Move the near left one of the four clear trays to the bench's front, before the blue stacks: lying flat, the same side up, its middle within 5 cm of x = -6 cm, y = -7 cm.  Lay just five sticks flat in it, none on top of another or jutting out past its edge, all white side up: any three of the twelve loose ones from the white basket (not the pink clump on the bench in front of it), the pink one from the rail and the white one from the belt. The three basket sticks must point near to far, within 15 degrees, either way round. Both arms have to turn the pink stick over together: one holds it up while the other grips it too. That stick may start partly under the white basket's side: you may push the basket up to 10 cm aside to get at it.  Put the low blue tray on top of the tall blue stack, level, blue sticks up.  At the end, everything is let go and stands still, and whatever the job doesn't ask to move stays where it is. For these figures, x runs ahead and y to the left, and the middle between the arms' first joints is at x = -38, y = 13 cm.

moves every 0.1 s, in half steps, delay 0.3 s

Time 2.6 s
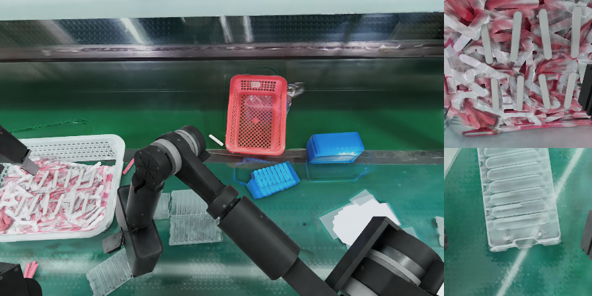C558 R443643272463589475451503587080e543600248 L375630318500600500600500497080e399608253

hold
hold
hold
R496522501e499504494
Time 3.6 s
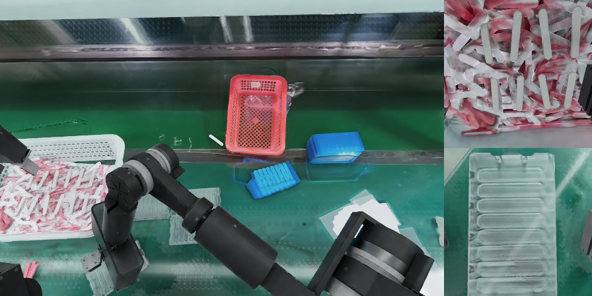C558 R434649269462589476443498582080e538598248 L375630318500600500600500497080e399608253

R507524489
R524556481493502491500e506514487
R511524491496502497500
R530556482493504489500e509514489
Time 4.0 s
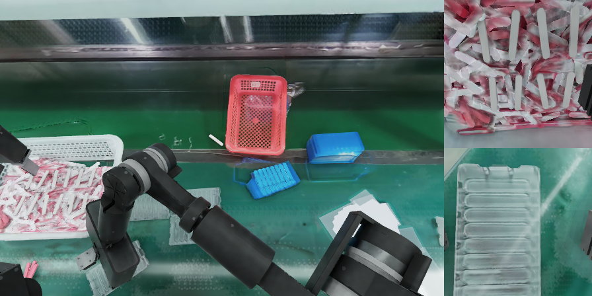C558 R432648269460589477443495582080e537597248 L375630318500600500600500497080e399608253

R519532489495502493500e505508493
R515534492497502494500
R526546486493504489500e507510491
R511520493
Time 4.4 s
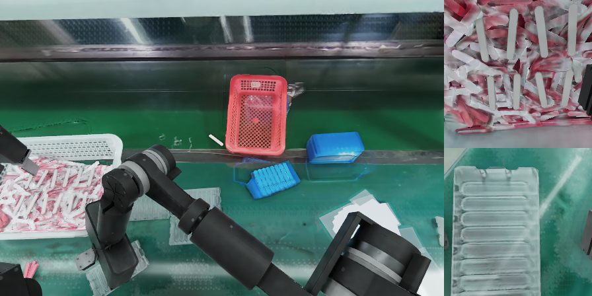C558 R431648269460589477443495582080e537598248 L375630318500600500600500497080e399608253

R534552485493504489500e509512491
R513518494
R532548486494504489500e511516489
R517526492497502494500
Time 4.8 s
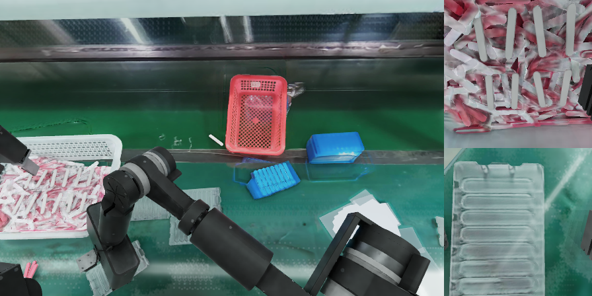C558 R431648269460589477442495582080e536598248 L375630318500600500600500497080e399608253

R527542488495504491500e507510491
R511518494
R529542488495504491500e507512491
R515522494497502494500
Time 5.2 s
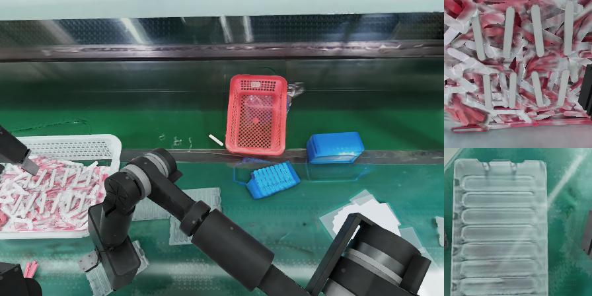C558 R432649268460589477443496582080e537598248 L375630318500600500600500497080e399608253

R531544490494502489500e507512489
R512516496
R533550490494502489500e509514489
R516524496
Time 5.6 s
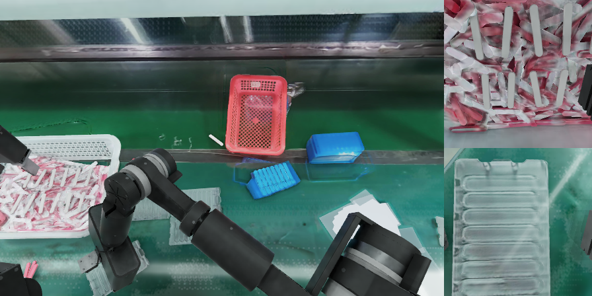C558 R431649268460589477444496582081e537598248 L375630318500600500600500497080e399608253

R525538493495504493500e504514487
R513518494
R521530493497502492500e505512489
R510514497e499508490
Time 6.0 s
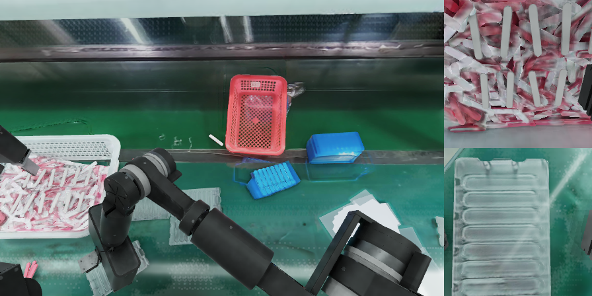C558 R432650268461589476443497582081e537598248 L375630318500600500600500497080e399608253

R518524496497504494500e501508490
R505510495
R504506498
R502504498
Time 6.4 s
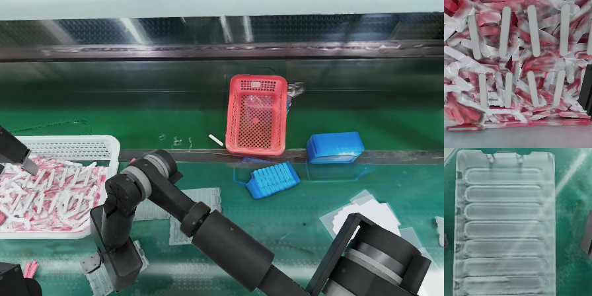C558 R433651268462589477443497582081e537598248 L375630318500600500600500497080e399608253

R504504499
R504504499
R504504498
R504504498
R502504500
R502504500
R504504498
R504504498
R502504500e500500500
R502506500e502500500
R502504500500500500500e502502500
R508510499e506504497
R506506499
R504504499
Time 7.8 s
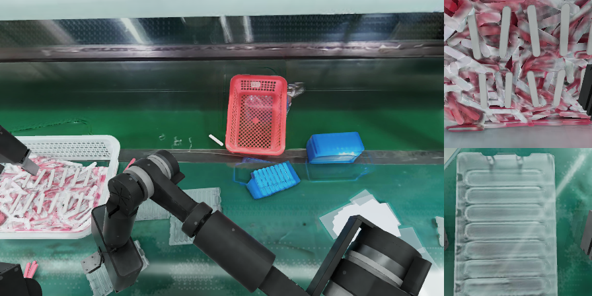C558 R433651268461589476443497582080e537599247 L375630318500600500600500497080e399608253

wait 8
R502504500
hold
R502502500
R502502498500502498460
R502504498500502498460
R502502500500500500460
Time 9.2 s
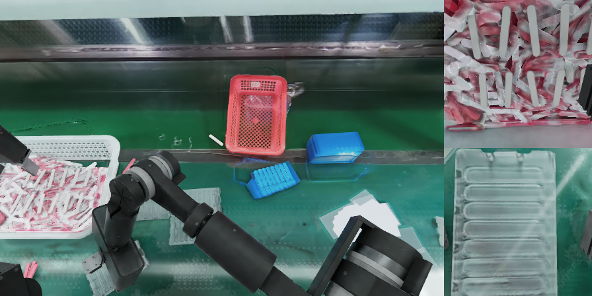C558 R433652268461589476443497582080e538599247 L375630318500600500600500497080e399608253

R502500500500500500460
R500500500500500500466
R500500500500500500485
hold
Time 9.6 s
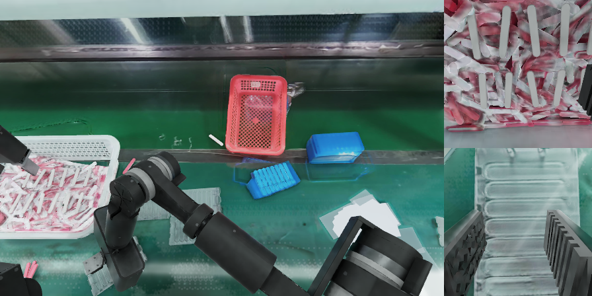C558 R434652268462589476444498583025e538599247 L375630318500600500600500497080e399608253

hold
hold
R498488502
R498476502
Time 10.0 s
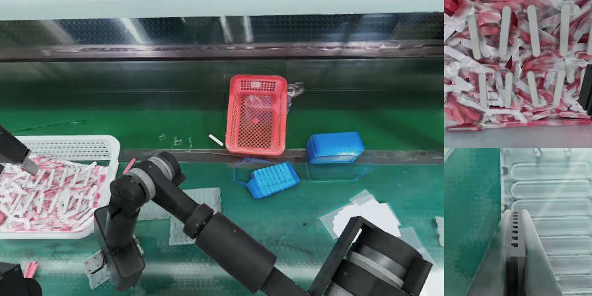C558 R434652268462589476444498583000e538599247 L375630318500600500600500497080e399608253

R498476502
R498488502
Re506494511
Re507494511
hold
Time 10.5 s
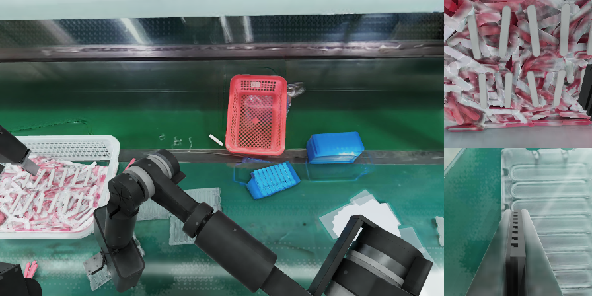C558 R435651267463590476444499583000e538599247 L375630318500600500600500497080e399608253

hold
hold
R500500500500500500540
R500500500500500500540
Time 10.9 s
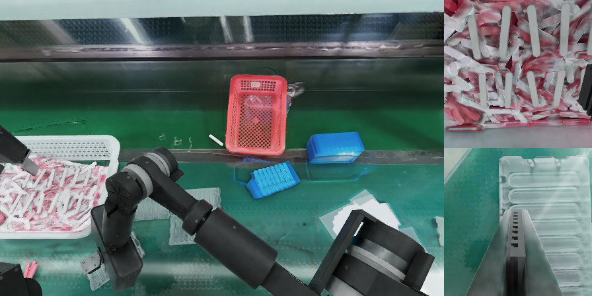C558 R434650267462589476443498582000e538598249 L375630318500600500600500497080e399608253

R500500500500500500540
R500500500500500500540
R500500500500500500531
R500500500500500500514
hold
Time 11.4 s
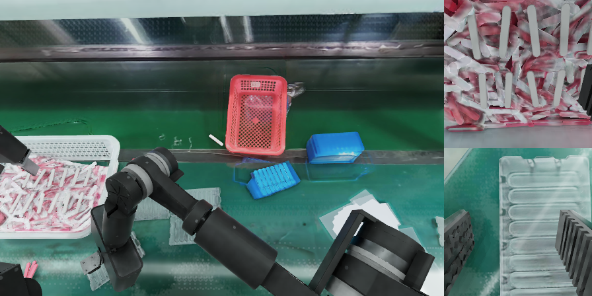C558 R434650267462589476443499582058e538598249 L375630318500600500600500497080e399608253

hold
hold
hold
hold
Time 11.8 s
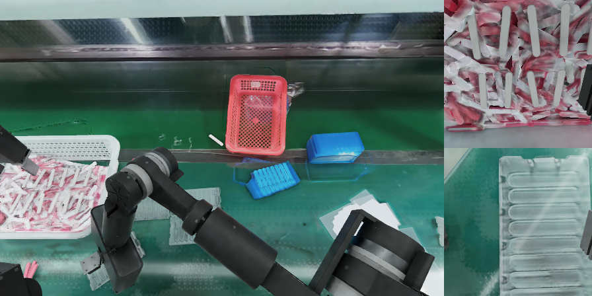C558 R434650267462589476443498582080e538598249 L375630318500600500600500497080e399608253

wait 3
R502488500e498502496
R508468501e491504491
R508464501498500498500e491504489
R502482502e493500495
R498494500
hold
hold
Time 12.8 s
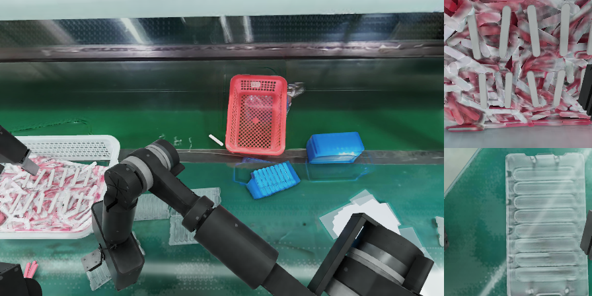C558 R436646268464590475444500583080e537598248 L375630318500600500600500497080e399608253

hold
R490494501499500504500e488504485
R476488503493498511500e465508462
R476488499489498511500e458508459
R485492494493500507500e477504477
R493498495
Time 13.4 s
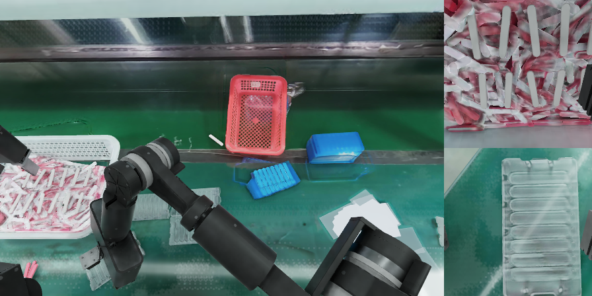C558 R435644269462589475443499582080e536598246 L375630318500600500600500497080e399608253

hold
hold
hold
R493502505e504492516
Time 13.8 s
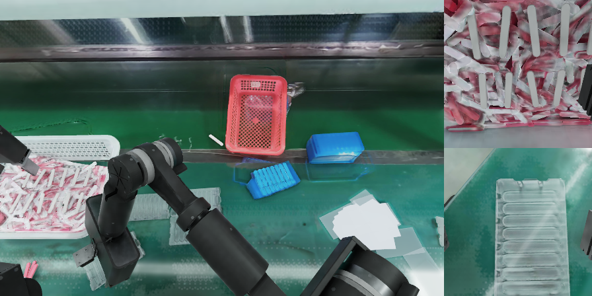C558 R432643269459586471442499582080e531599242 L375630318500600500600500497080e399608253

R482508516497500504500e514476545
R485510524e519472550
R500508518e510482529
R501502506
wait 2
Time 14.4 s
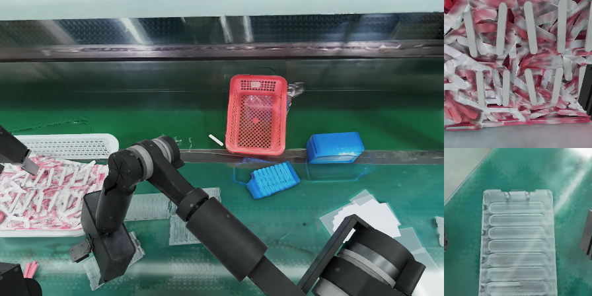C558 R429643270456584469442500582080e533596247 L375630318500600500600500497080e399608253

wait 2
R507520505e506506497
R516560512e515516492
R521570509498502500500e517518492
R514540502e511512494
R519550506e513514494
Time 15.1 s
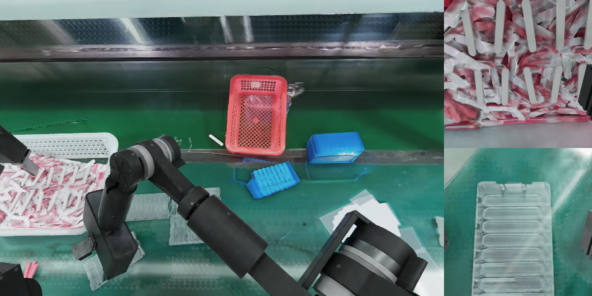C558 R430647272456585470442499581080e533595248 L375630318500600500600500497080e399608253

R512524498
R522538497495508491500e507508495
R512516496498504496500
R529544492494506489500e509510495
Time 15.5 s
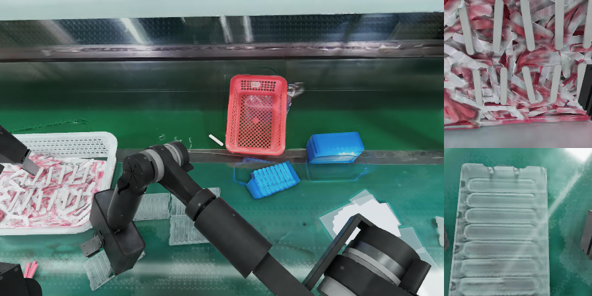C558 R429650274453584471441496581080e535597248 L375630318500600500600500497080e399608253

R514520496
R517528494495502493500
R505510495
R504506498
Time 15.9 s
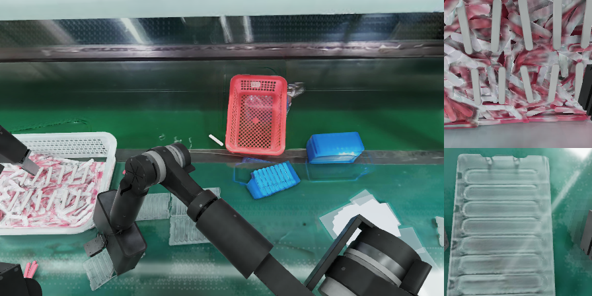C558 R430651274454584471443497582080e535597248 L375630318500600500600500497080e399608253

R504506498
R504506498
R504506498
R504506499
R504506498
R504506498
R504506498
R504506498
R504506498
R502494500
R500482500
R498478498
R496472501
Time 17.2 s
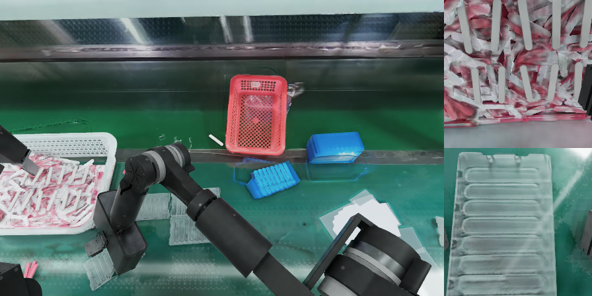C558 R430651274454584470442498582080e535597248 L375630318500600500600500497080e399608253

R496474501e511486523
R496486501e513490521
R505500505
hold
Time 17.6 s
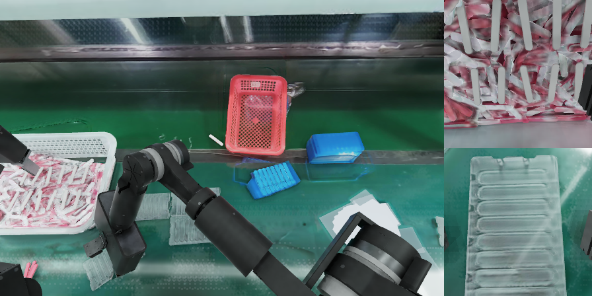C558 R431649273456584469443501582080e535596249 L375630318500600500600500497080e399608253

hold
hold
hold
R502494500e496508488
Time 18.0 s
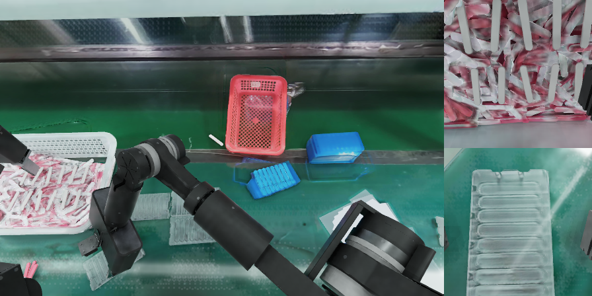C558 R430646273456584470443500582080e535595251 L375630318500600500600500497080e399608253

R510484503e486520470
R510480503e483522464
R502488498e491512479
R498496498
R500500500
hold
